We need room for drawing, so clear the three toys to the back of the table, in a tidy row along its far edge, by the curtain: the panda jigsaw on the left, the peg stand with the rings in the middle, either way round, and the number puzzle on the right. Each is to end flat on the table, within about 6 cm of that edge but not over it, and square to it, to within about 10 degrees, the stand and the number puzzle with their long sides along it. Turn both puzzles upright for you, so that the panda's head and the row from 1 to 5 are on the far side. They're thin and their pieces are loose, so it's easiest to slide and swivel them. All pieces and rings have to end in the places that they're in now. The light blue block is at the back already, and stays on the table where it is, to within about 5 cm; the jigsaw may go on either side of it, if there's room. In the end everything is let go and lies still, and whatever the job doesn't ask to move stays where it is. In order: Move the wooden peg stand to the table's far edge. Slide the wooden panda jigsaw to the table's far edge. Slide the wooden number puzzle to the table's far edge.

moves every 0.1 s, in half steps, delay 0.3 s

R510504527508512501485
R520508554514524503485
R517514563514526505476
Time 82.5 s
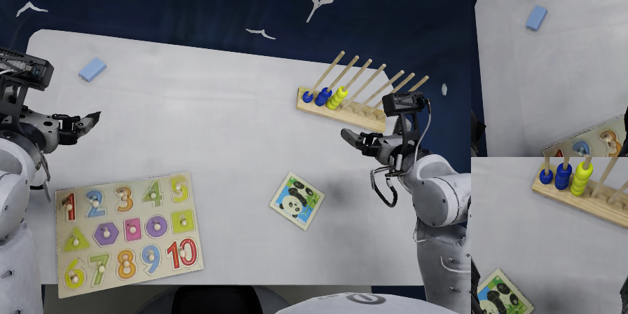C567 R604664333485559579598498519121e627657213 L454655327514556581598503482121e465651205

R517512565516526503484
R509508539510514503490
R506510533508512503483
R513506541510516501485
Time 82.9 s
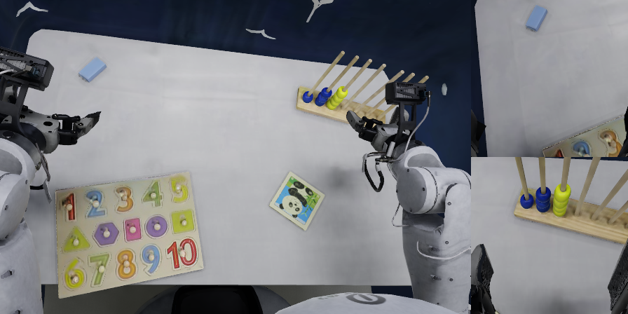C567 R610665345501549587600499500093e622659216 L454655327514556581598503482121e465651205

R509510539508516501491
R504504522504510500500
R503504518504506500484
R506504523506508500485
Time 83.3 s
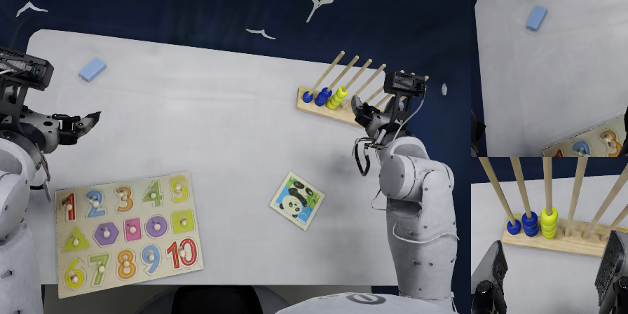C567 R612666351508544589600499491077e618659220 L454655327514556581598503482121e465651205

R504506520504508500491
R503504516504506500500
R503502514504506500500
R503504514502506500500
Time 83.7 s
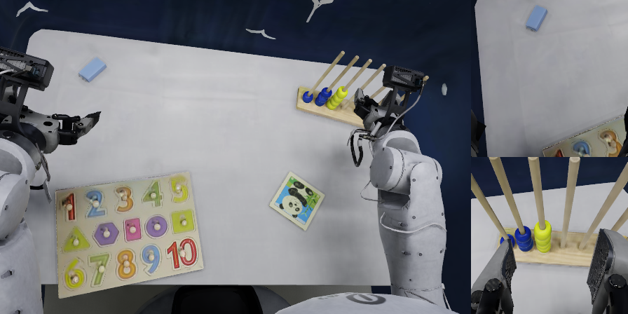C567 R613667356514541590599500485062e615659223 L454655327514556581598503482121e465651205

R501502514504506500500
R503502514504506500500
R499504508
hold
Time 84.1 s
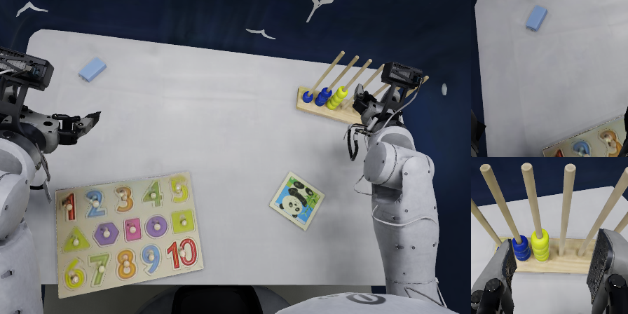C567 R614667359518538591598500481062e614659225 L454655327514556581598503482121e465651205

hold
hold
hold
R502500524
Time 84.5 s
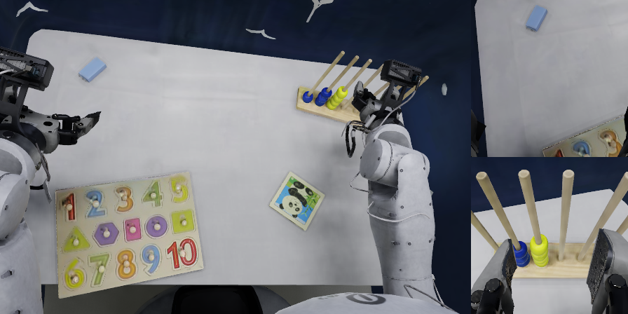C567 R614667360519537591598500479062e612659228 L454655327514556581598503482121e465651205

R506500549
R505496537
R508496533
R507500535
R509498537
R508498523
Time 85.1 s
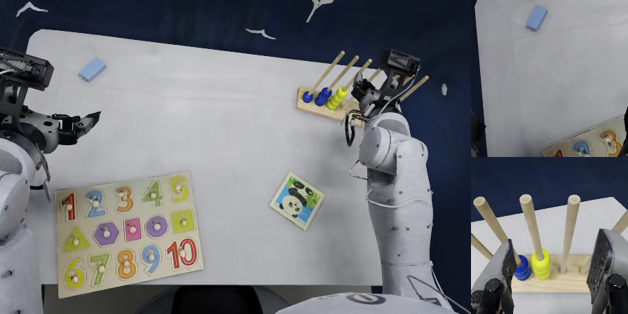C567 R615667367519537591598500479062e612658233 L454655327514556581598503482121e465651205

R507500513
R505500508
R504500506500500498460
R504500502500500498460
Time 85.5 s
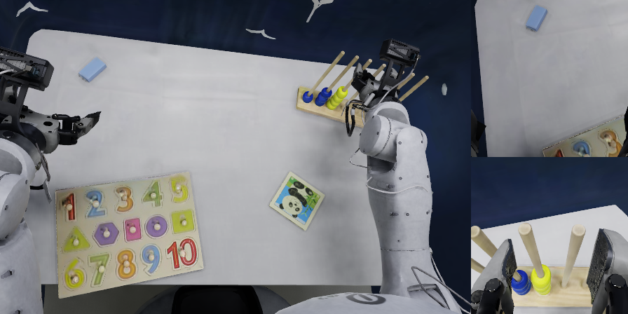C567 R616667372519537591598501479062e612657238 L454655327514556581598503482121e465651205

R502500500500500500460
R502500500500500500460
R502500500500500500460
R502500498500500500460
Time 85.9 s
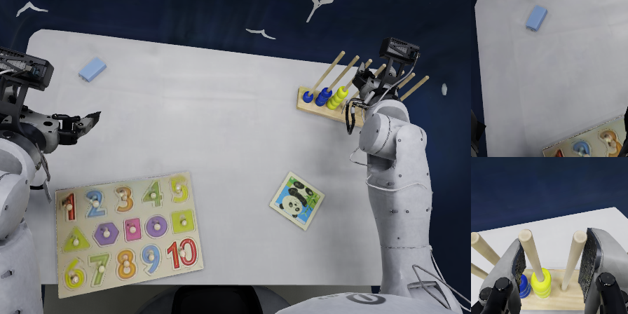C567 R616667373520537591598500479046e612657239 L454655327514556581598503482121e465651205

R502480498
R502460500
R502462502
R500476504
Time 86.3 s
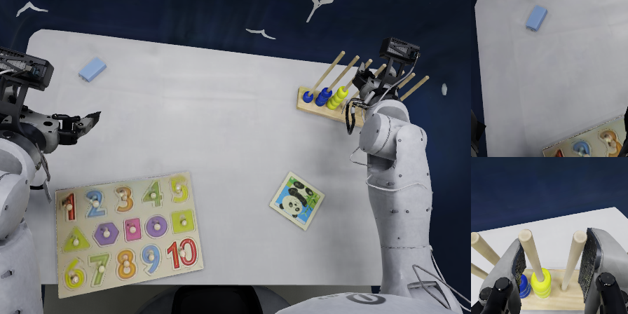C567 R616667373519538590598500479046e612657239 L454655327514556581598503482121e465651205

R500492502
R500494502
R500494502
R500494502
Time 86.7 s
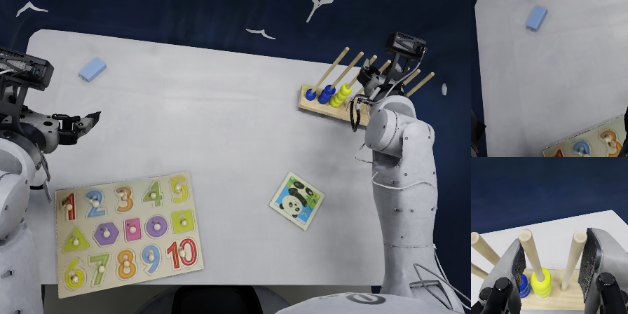C567 R616663373519538591598500479046e613656239 L454655327514556581598503482121e465651205

R500494500
R500496500
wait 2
R471492508500498500490
R443488516500496500490
R435488517500494502490
R435496515498494500490
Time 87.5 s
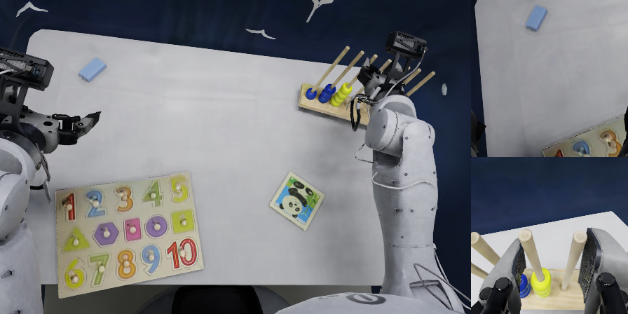C567 R616662373520537591598500479046e612656240 L454655327514556581598503482121e465651205

R433498517498494500490
R435500517
R437500517500496502490
R430500519500494500490
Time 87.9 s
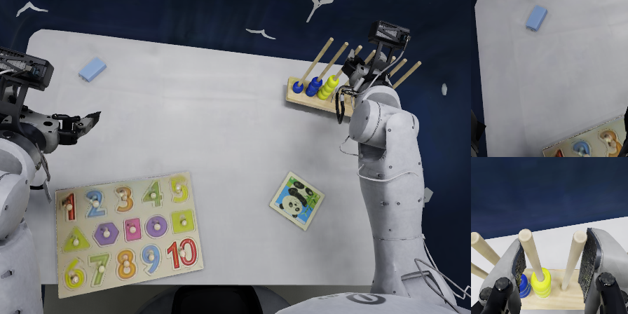C567 R604660376517537591598500482046e608655244 L454655327514556581598503482121e465651205

R435500517
R437500517500496500490
R431500517500496500490
R433500515500494502490
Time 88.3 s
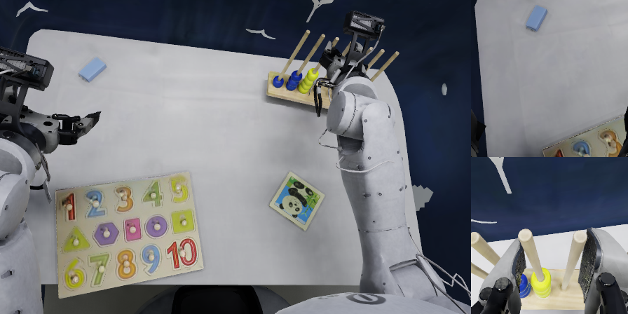C567 R591660380514537592599500485046e602653247 L454655327514556581598503482121e465651205

R435500517500494502490
R432502519498494500490
R435502515
R435500515500496500490
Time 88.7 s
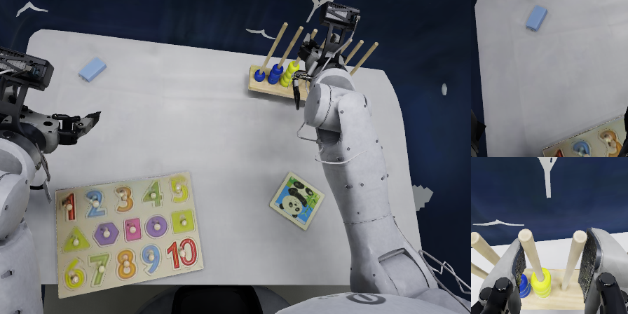C567 R579660383511537592599500488046e597650251 L454655327514556581598503482121e465651205

R431502517500494500490
R433500515500494500490e486476529
R435500517500496502490e487472533
R432502519500494498490
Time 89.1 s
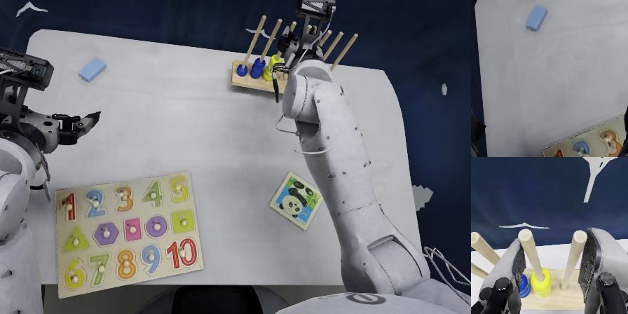C567 R566660387508537593600500491046e591646256 L454655327514556581598503482121e465651205

R437502515498494500490
R435502513498494500490
R439504515
R443506514500496500490
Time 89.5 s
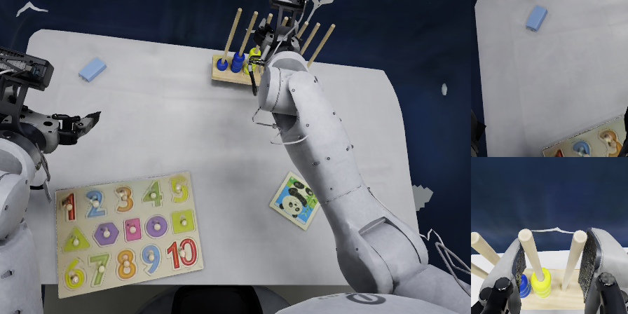C567 R554660390505537593600500494046e587640262 L454655327514556581598503482121e465651205

R461504509e490468523
R476514504e498476520
R484518505
R486522503498498500490
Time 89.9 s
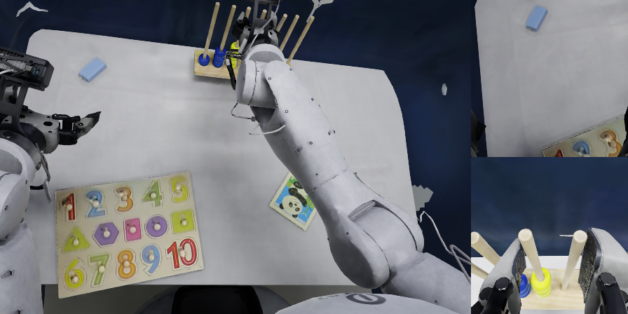C567 R543661393503537593600500497046e581632266 L454655327514556581598503482121e465651205

R484518501
R486512501
R486512501
R486514501
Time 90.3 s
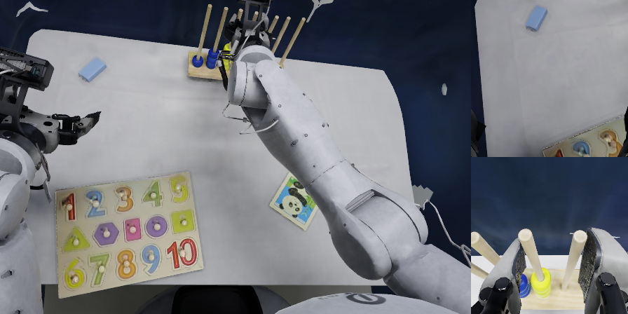C567 R540664394502537593600500498046e580628269 L454655327514556581598503482121e465651205

R488514501
R490512499
R492504499
R494502500
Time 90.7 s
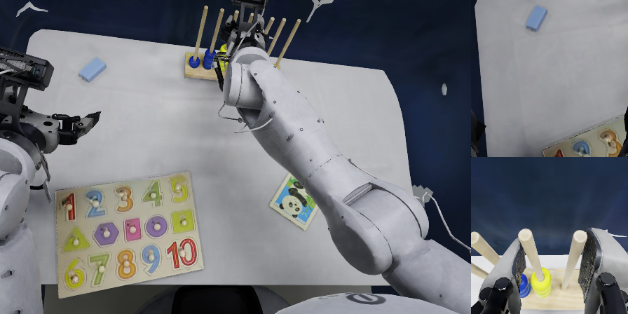C567 R538667394502537593600500498046e578625271 L454655327514556581598503482121e465651205

R494502498
R494502498e506506500
R494502498
hold
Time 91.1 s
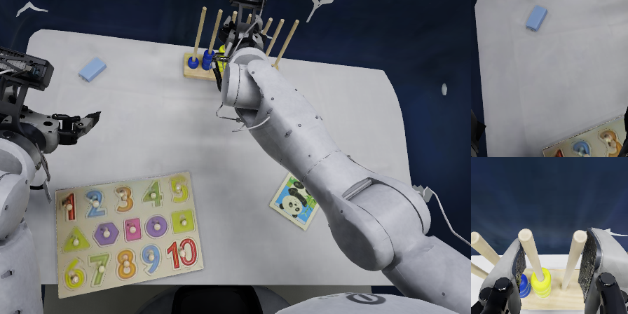C567 R537667395502537593600500498046e577622272 L454655327514556581598503482121e465651205

hold
hold
hold
R502502500500498500516
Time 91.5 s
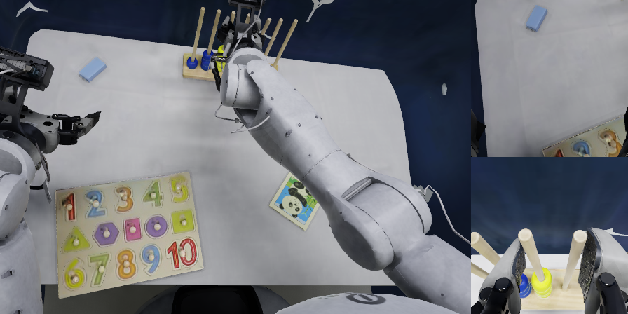C567 R537667394502537593600500498046e577622272 L454655327514556581598503482121e465651205

R502500500500498500516
R500500498500500500514
R498504498
R496504498
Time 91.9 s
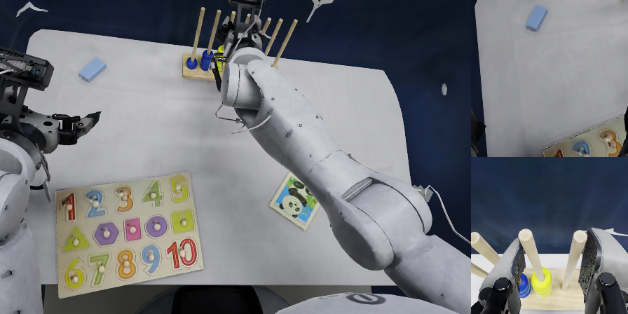C567 R537667394501537593600500499053e577622272 L454655327514556581598503482121e465651205

hold
hold
R500492472
R500488450
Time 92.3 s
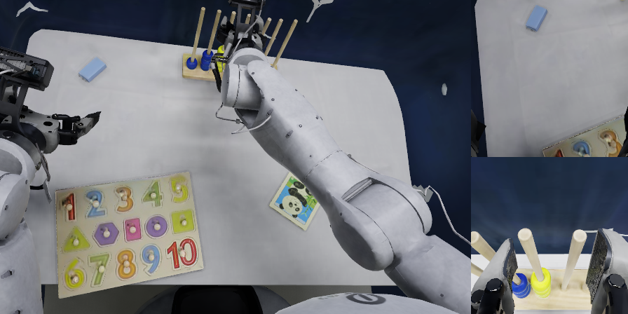C567 R537668394501537593600500498061e578624271 L454655327514556581598503482121e465651205

R498494452
R498468452
R500434444
R497450464
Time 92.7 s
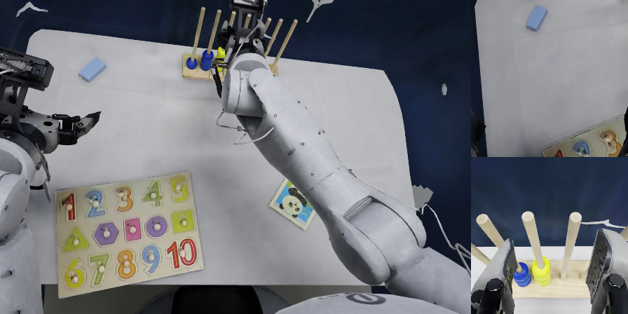C567 R537666389501538593600500498061e582632267 L454655327514556581598503482121e465651205

R497484490
R504504498
hold
hold
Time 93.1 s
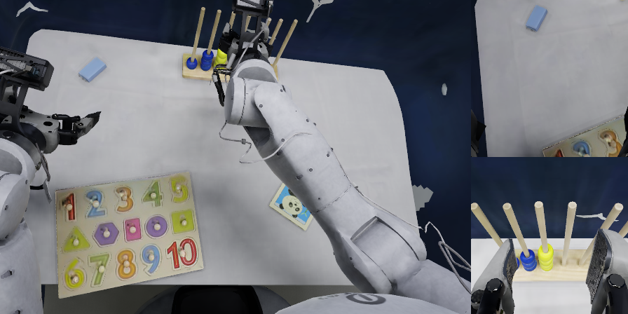C567 R536657381501537593600501499061e586639262 L454655327514556581598503482121e465651205

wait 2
R509510485494486498500
R517520467486470495500
R527524462484466493506
R525518460486468493506
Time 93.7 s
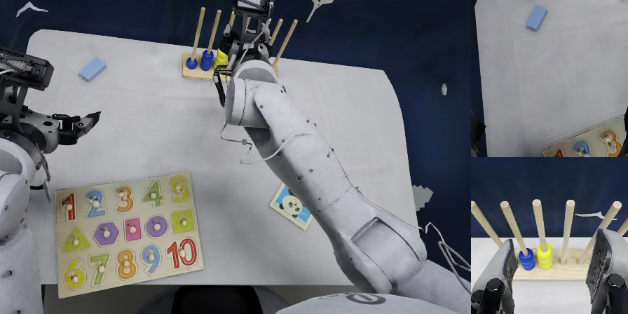C567 R536658380499538592600500501061e588640261 L454655327514556581598503482121e465651205

R525518460488468493507
R525520460488466493500
R527520462487466491505
R527518462487468489500
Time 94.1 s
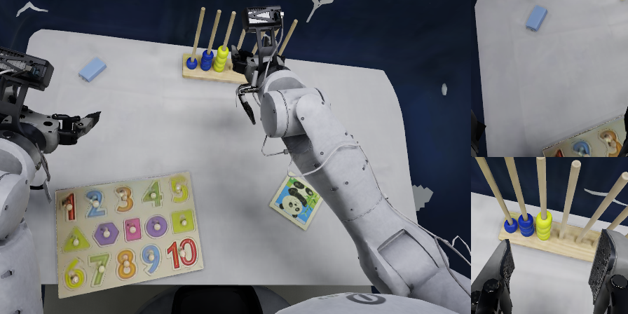C567 R540662372479549585597497525067e602646259 L454655327514556581598503482121e465651205

R527516462489468489506
R527518462489468487500
R529520462491468487505
R525518464493468487500
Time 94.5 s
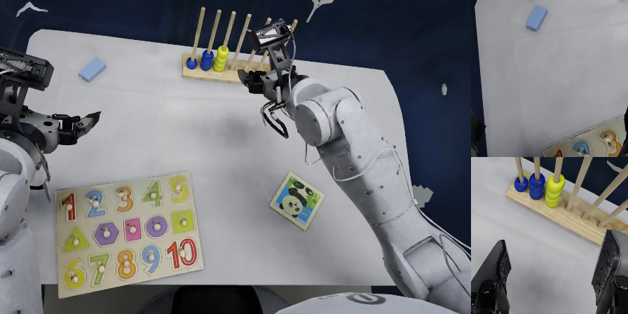C567 R544667363463559572587494550073e615647258 L454655327514556581598503482121e465651205

R527518464493468485505
R525518462491466485500
R527516462493466483506
R527516464495468484500
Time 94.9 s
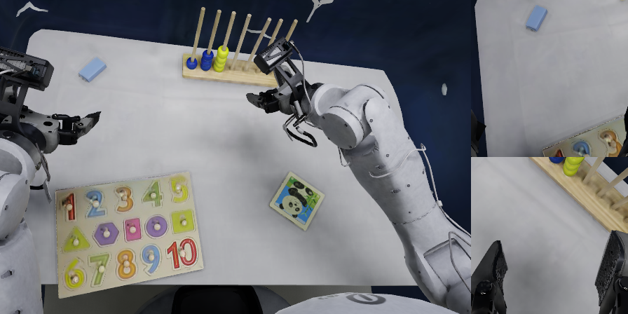C567 R549672354453567557571491570079e624646257 L454655327514556581598503482121e465651205

R525518462497468484506
R525518462497466484500
R525520462497466484505
R525518464499468482500
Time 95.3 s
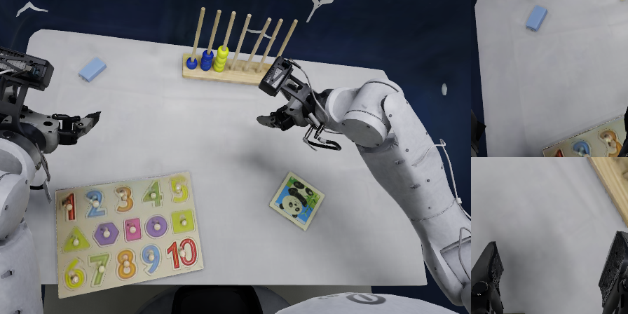C567 R554677346449576541550488586085e631643258 L454655327514556581598503482121e465651205

R525520460499468482505
R523518460501466484500
R525520460503466482506
R525520460503466482500
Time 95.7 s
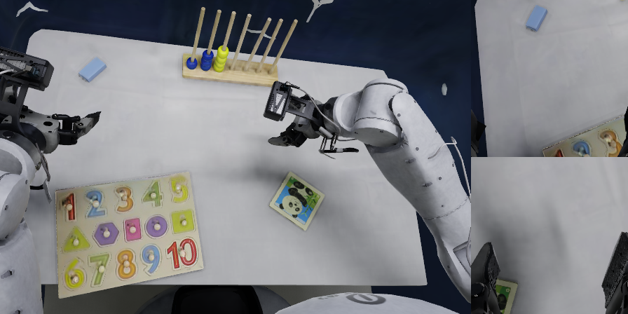C567 R559681337450583526526485595091e637640259 L454655327514556581598503482121e465651205

R525520460505466482506e538470507
R525520460505466482500e541464509
R529520460507466483505
R525520460509466485500
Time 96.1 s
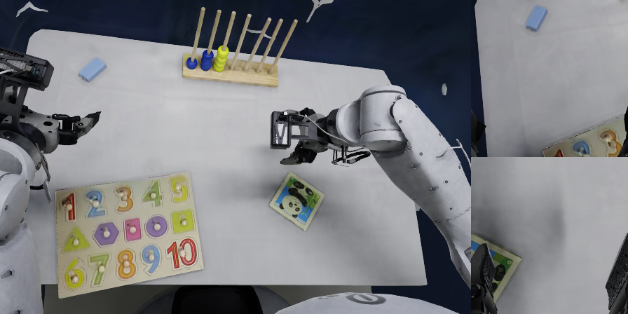C567 R564686327456589515496481598098e643637258 L454655327514556581598503482121e465651205

R525522458509466485506e532474496
R524524454509466485500e542454507
R527520458511466485506
R527520458511466485500
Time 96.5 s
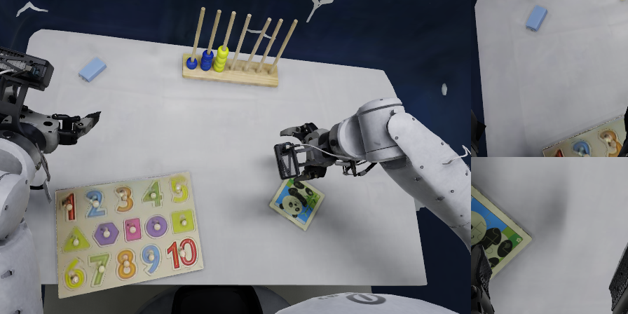C567 R569690320463592511473478594104e649633258 L454655327514556581598503482121e465651205

R527522456513466487506e534454503
R527520456513464487500
R527518460513468489506
R519516465511474493500
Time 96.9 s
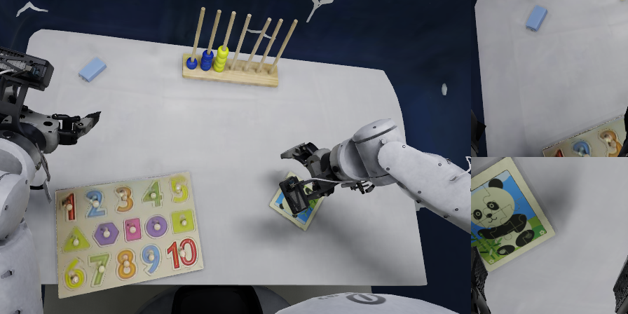C567 R574695311470595511449475582111e656625259 L454655327514556581598503482121e465651205

R516514469508478495500e518470501
R507508481504488496500e511468511
R509504491504490496500
R507502490506490498500
